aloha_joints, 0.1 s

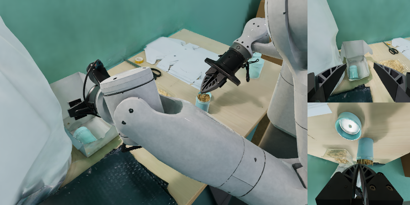R joints -114 -72 89 -112 161 -4 -70, 270 -46 87, 20 80 -57, -98 18 -9, 1. L joints 115 -83 -126 -133 9 48 -56, 365 313 222, 80 -21 -57, -26 -97 0, 80. Camera -36 539 616, 49 -54 -68, -74 -68 0
[2.004, -1.456, -2.200, -2.327, 0.158, 0.845, -0.977, 1.00, -1.991, -1.260, 1.553, -1.954, 2.802, -0.067, -1.223, 0.01]

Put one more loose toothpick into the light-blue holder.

[2.004, -1.456, -2.200, -2.327, 0.158, 0.845, -0.977, 1.00, -1.989, -1.265, 1.554, -1.939, 2.799, -0.056, -1.221, 0.00]
